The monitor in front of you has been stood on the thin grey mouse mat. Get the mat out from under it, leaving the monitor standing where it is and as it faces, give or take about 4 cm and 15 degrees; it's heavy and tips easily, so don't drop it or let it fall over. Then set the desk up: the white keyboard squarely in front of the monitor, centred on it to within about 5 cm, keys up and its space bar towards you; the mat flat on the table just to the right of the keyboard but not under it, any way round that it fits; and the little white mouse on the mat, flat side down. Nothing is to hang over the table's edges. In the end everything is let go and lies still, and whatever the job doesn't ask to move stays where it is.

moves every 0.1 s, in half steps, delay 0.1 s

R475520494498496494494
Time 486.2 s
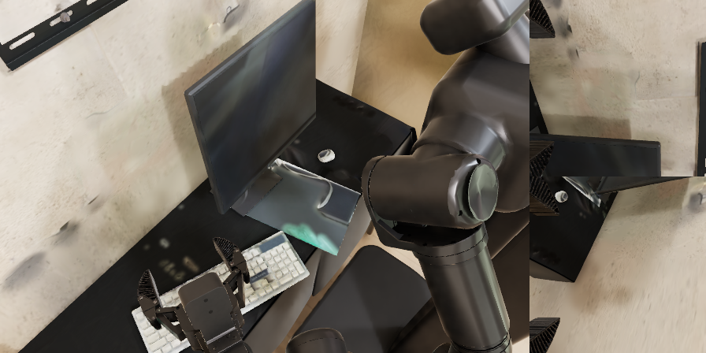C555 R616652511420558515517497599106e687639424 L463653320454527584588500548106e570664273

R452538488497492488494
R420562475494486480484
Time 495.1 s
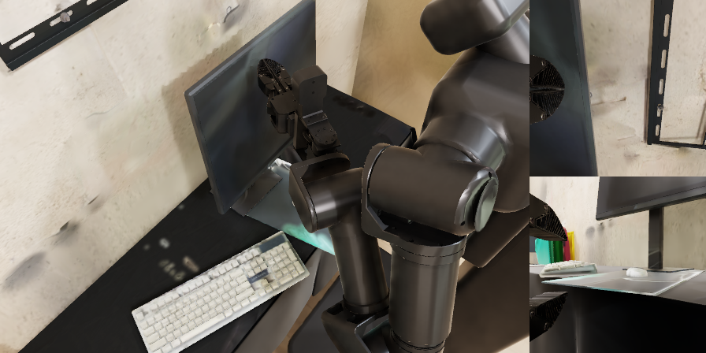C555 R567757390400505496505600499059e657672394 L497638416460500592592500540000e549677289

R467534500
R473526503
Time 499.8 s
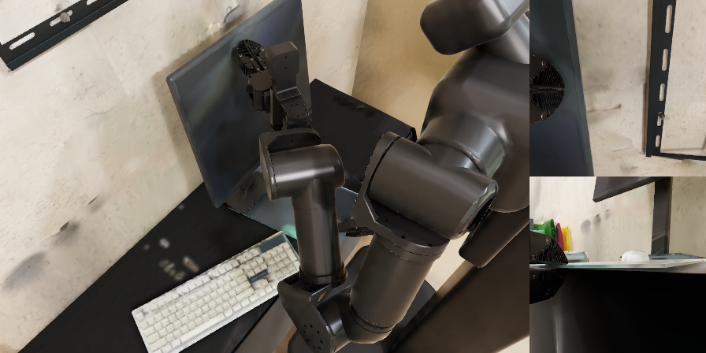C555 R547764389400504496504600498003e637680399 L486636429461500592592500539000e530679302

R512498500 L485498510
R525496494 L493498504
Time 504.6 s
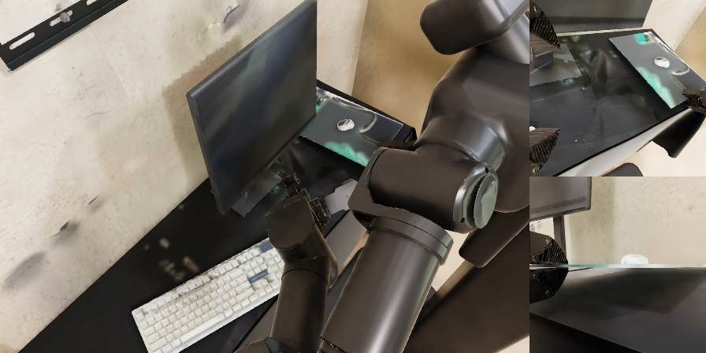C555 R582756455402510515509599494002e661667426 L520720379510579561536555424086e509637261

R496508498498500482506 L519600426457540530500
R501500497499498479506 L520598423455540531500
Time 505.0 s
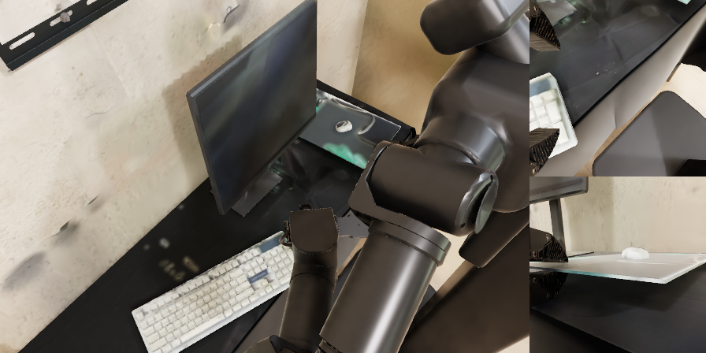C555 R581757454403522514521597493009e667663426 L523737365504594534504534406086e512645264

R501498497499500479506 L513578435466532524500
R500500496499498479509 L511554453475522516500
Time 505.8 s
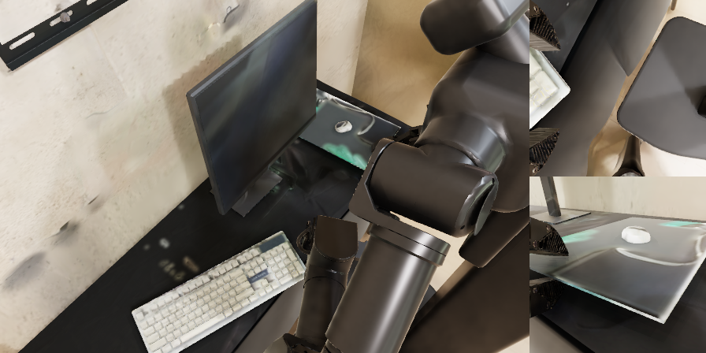C555 R580759454416552513552585492025e677653427 L526752353493599512480510403086e517653268

R520498483499500491500
R529502475
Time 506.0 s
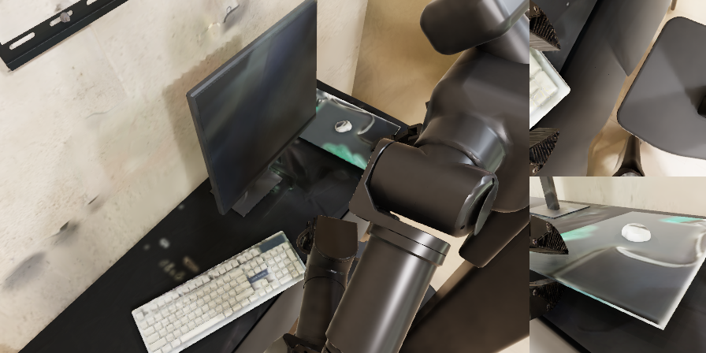C555 R581758453418556513555583492028e678651427 L526752353493599512480510403086e517653268

R532502475
R529502479
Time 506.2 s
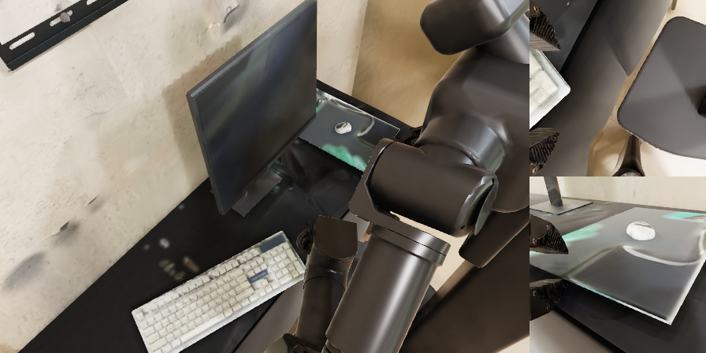C555 R583759451419557512556582491028e679650427 L526752353493599512480510403086e517653268

R528504480
R517502489
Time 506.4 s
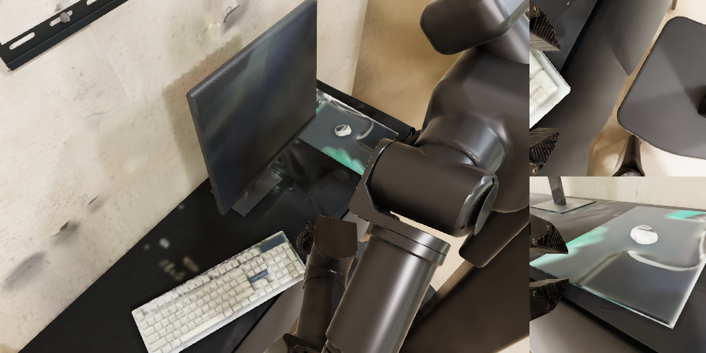C555 R586759449419557512556582491028e680649426 L526752353493599512480510403086e517653268

R508502495
hold
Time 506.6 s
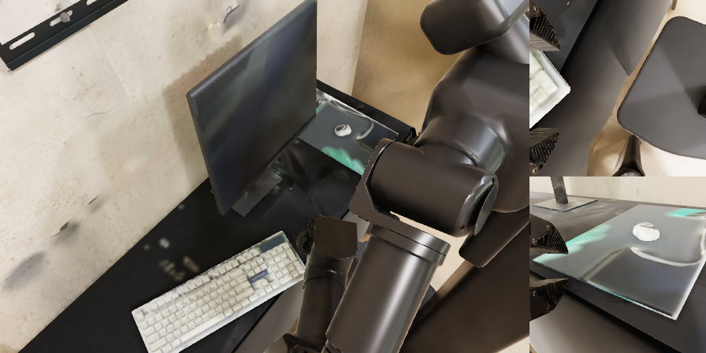C555 R587759448419557512557582491028e681648425 L526752353493599512480510403086e517653268

hold
R519478485 L502518503505500492500
R537458472 L502538506509502485500
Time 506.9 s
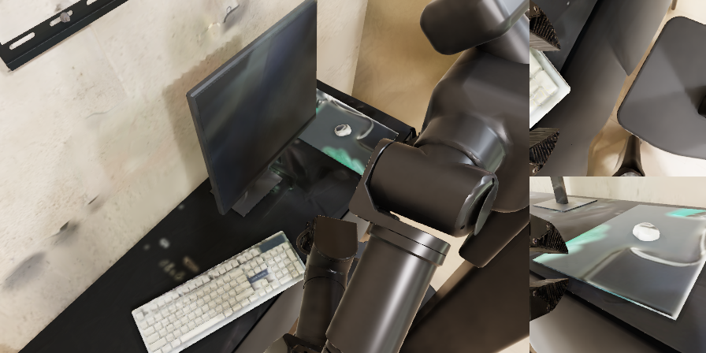C555 R588757448419557513556582491028e682646425 L527753354496599514480513403086e516653268

R539460468499500498524 L492550503511502484500
R532470475499500498524 L488554503511502484500
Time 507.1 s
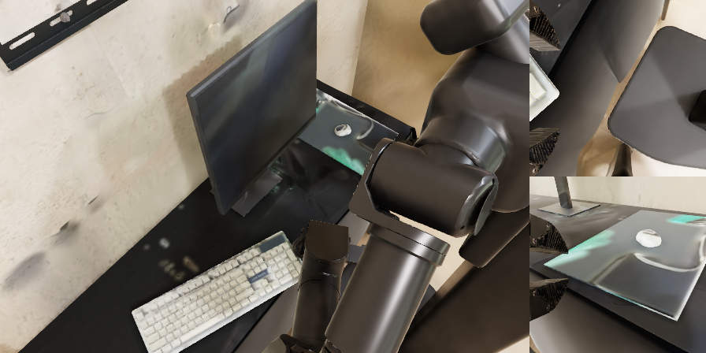C555 R592753444419557512557582491033e685642425 L527758355503598518480519404086e516653269

R518484487500500500518 L488546503505502490500
R508496495500500500507 L485534510
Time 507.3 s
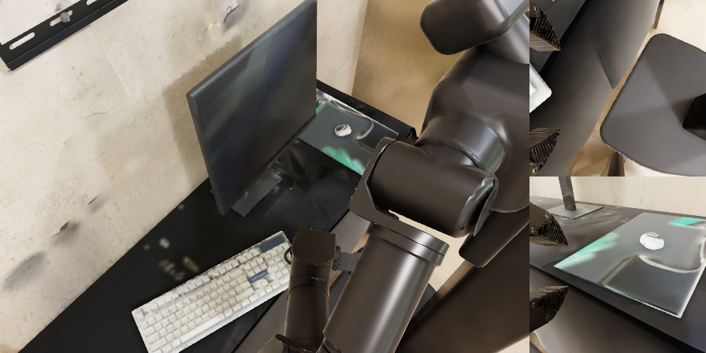C555 R594751443419557512556582491051e686639424 L526763354508598520480521404086e515654270

L487514520
L487504525
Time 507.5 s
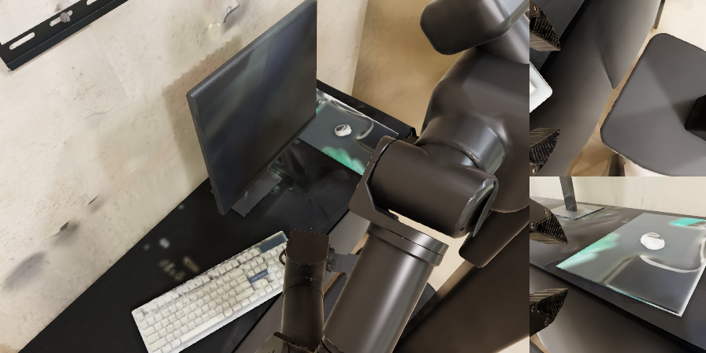C555 R594751443419557512556582491051e687639424 L525765356508598521480522404086e515656271

L486498526
L486496526
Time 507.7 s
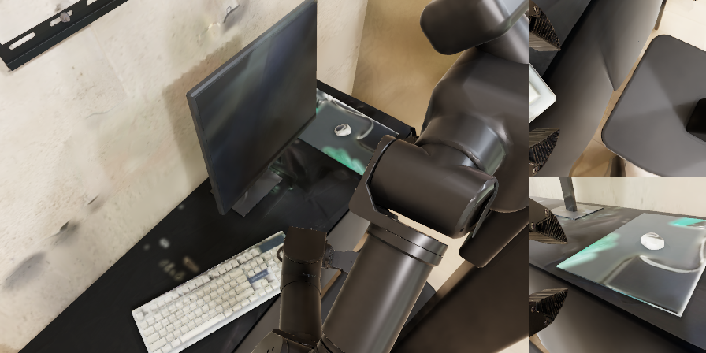C555 R594751443419557512556582491051e687639424 L524765358508598520480522404086e515657273

L486496526500496500500
L485496529501494502500
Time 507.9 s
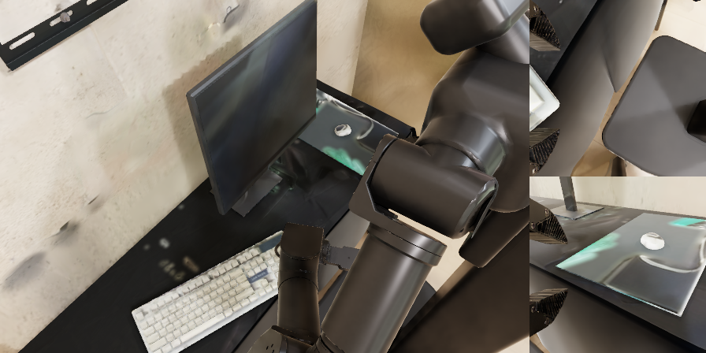C555 R594751443419557512556582491051e687639424 L523765360508598520481521404086e515658274

L484496531501492502500
L483496530501492502500
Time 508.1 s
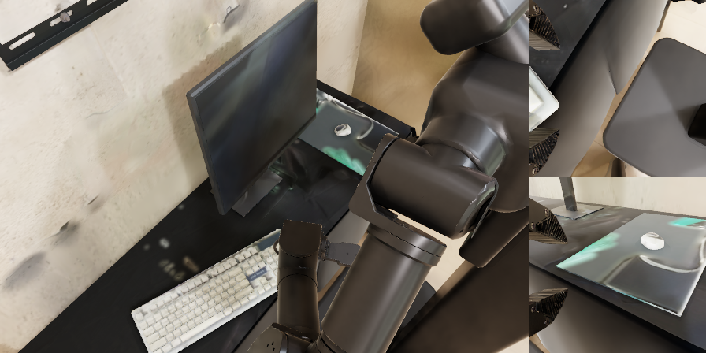C555 R594751443419557512556582491051e687639424 L522765362508598520483521404087e515659275

L482494531503494501500
L482494531501494502500
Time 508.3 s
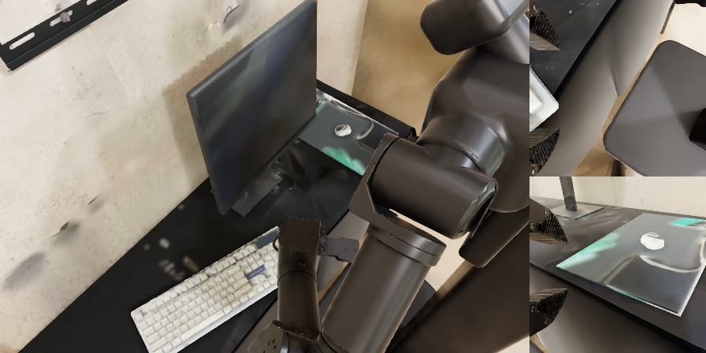C555 R594751443419557512556582491051e687639424 L521765364508598520485521403087e515661277

L482496531501492502500
L482496531501492502500
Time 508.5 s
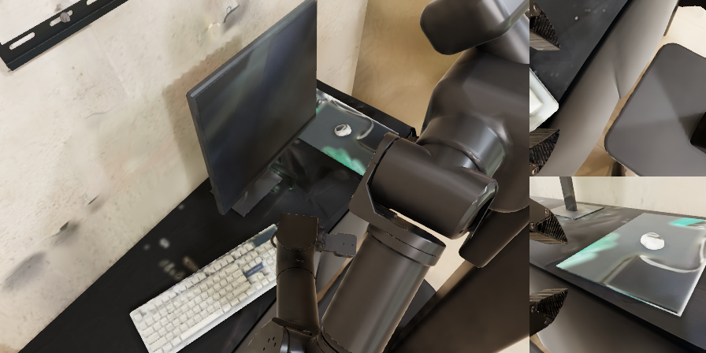C555 R594751443419557513556582491051e687639424 L520765368507598520488521403087e516662279

L480496529501492502500
L482494531503492501500
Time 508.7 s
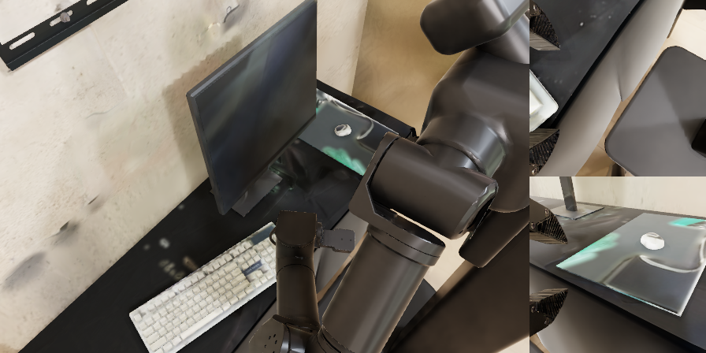C555 R594751443419557513556582491051e687639424 L519765369506598520489521403087e516663280

L480494529503494501500
L480494529501494502500
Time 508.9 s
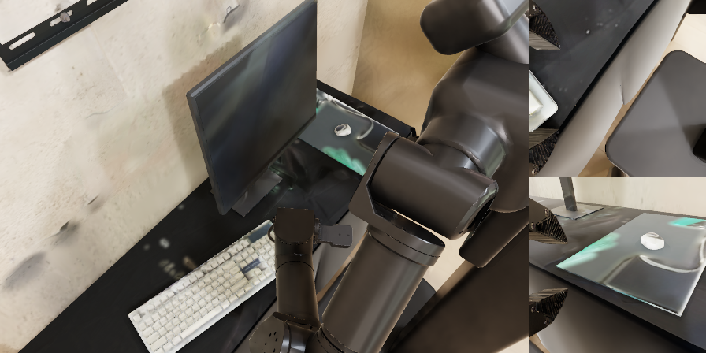C555 R594751443419557513556582491051e687639424 L517764372506598521492521403087e516665282

L480496529501492502500e511516517
L480496529501492502500e511516517
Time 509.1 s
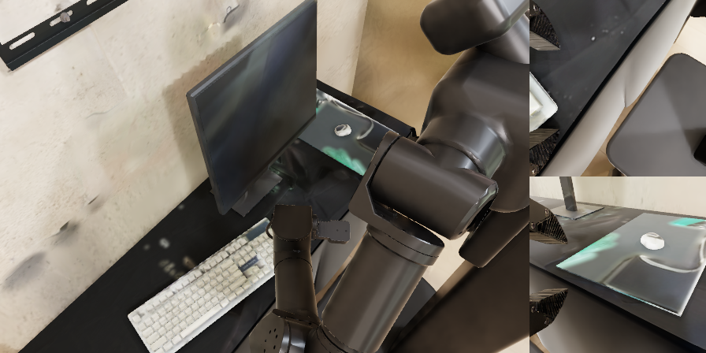C555 R594751443419557513556582491051e687639424 L516764374506598521494521402087e517665283

L481496526501492502500
L481496526501494502500
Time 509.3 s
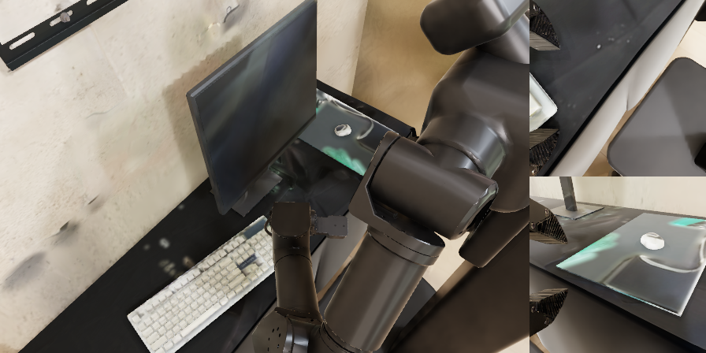C555 R594751443419557513556582491051e687639424 L515764377505598521497521402087e518667285

L479494527501494502500
L479494527501492502500
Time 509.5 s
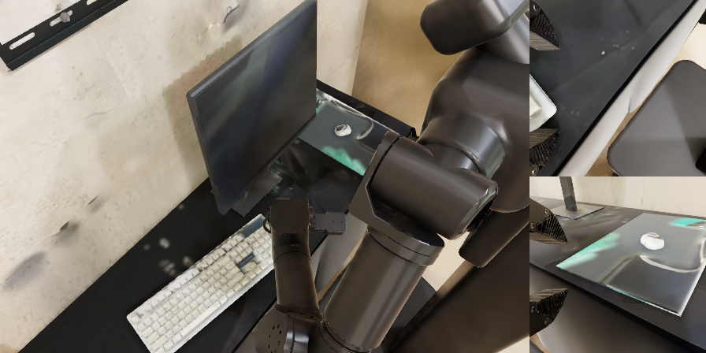C555 R594751443419557513556582491051e687639424 L513764379504598521498521402087e518668287

L486494519501494502500
L493494507
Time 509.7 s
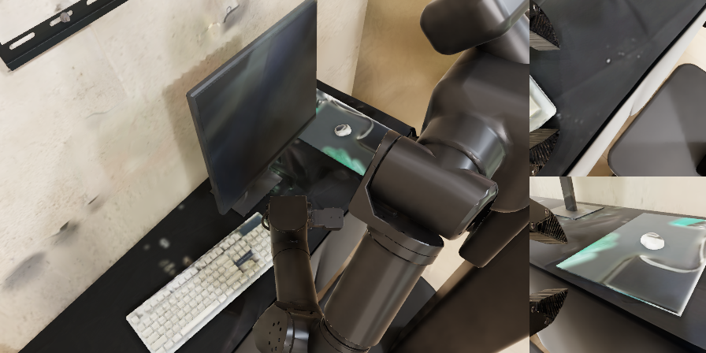C555 R594751443419557513556582491051e687639424 L512764380504598521500521402087e518669288

L503488493
L509482485
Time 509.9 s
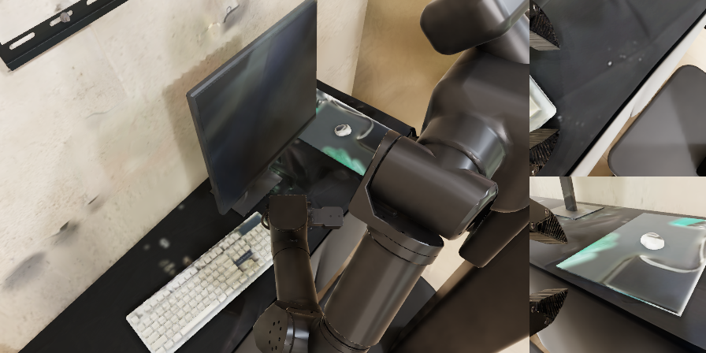C555 R594751443419557513556582491051e687639424 L512763381504598522501522402087e518669287

L513466473
L513450468
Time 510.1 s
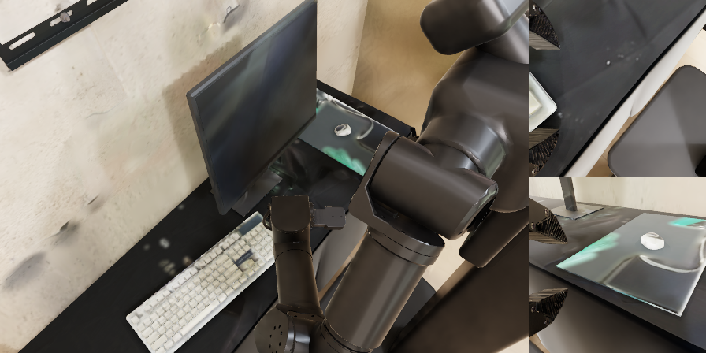C555 R594751443419557513556582491051e687639424 L513761379503598522501521402087e518667285

L510444475
L507448481
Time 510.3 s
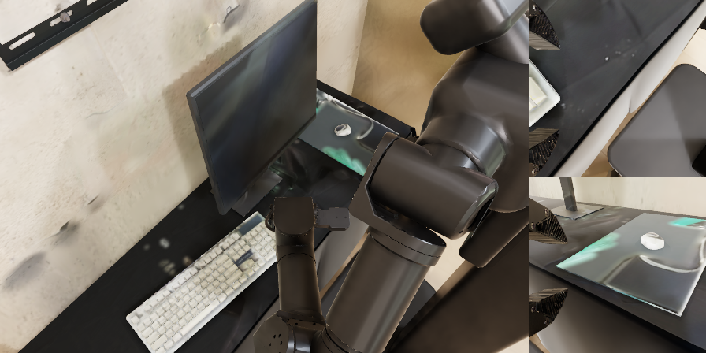C555 R594751443419557513556582491051e687639424 L515756376503598521501521402087e518665281

L504470491
L501490497
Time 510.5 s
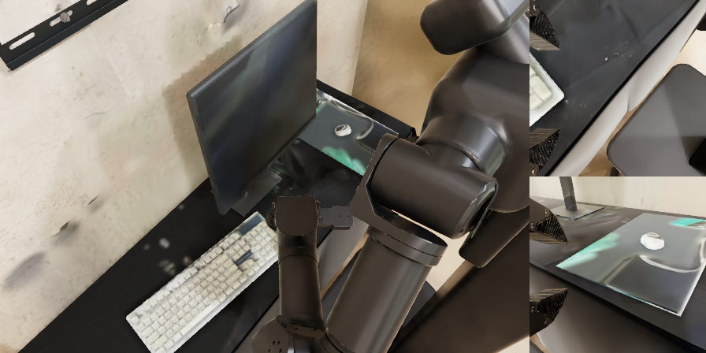C555 R594751443419557513556582491051e687639424 L515751374503598521501521402087e517663278

hold
hold
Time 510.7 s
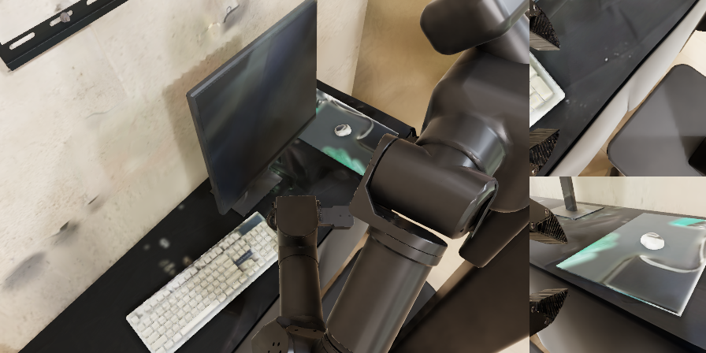C555 R594751443419557513556582491051e687639424 L515751374503598522501522402087e517662278

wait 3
L474494481497496499500
L449490464494490499500
L409492442492484498500
